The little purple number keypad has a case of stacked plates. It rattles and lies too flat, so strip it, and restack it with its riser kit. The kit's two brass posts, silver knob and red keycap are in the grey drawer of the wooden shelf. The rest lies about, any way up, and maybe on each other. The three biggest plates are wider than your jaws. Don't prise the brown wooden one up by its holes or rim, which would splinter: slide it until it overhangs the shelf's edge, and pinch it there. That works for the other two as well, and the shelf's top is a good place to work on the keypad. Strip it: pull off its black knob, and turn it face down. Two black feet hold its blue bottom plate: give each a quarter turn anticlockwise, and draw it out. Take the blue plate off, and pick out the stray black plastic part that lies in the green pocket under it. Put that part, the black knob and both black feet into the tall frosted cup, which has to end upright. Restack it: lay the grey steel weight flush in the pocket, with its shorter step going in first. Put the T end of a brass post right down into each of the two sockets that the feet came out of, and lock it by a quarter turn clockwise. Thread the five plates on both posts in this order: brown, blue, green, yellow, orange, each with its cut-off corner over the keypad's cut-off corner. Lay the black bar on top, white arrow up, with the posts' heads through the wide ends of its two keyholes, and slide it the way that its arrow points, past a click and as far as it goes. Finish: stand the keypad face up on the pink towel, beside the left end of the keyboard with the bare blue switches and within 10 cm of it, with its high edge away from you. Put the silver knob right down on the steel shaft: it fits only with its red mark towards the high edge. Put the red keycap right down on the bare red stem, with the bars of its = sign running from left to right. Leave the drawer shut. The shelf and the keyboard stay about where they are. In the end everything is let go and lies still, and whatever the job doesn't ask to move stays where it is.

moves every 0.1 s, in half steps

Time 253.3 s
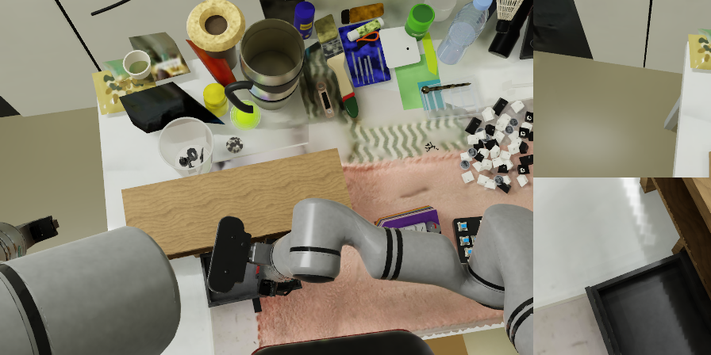C574 R496743279481598503515500599015e565665272 L423688286484594531594505533026e471572253

R502464500 L535522509497504492467
R512458497502492500490 L563542507495506486480
R526458494504486498490e521466532 L581554503493508483500
R555462491508470495490e545460536 L590562493492508479500e484520527
R582464491513456493490 L591564488492508479500e480524530
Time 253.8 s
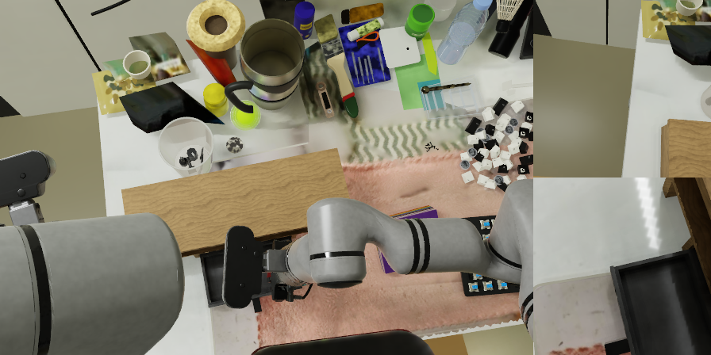C574 R503733276481598504498496600015e571658277 L442700287500596526596493527000e471577259

R604466493515446491490 L591564479490504479500
R610466499515436491490 L590564473490506481500
R613468511515434489490 L589564465492508479500
R614468515517432487490 L589564461492508479500e501558538
R608470523517430487490 L584564451490506481500e503562536
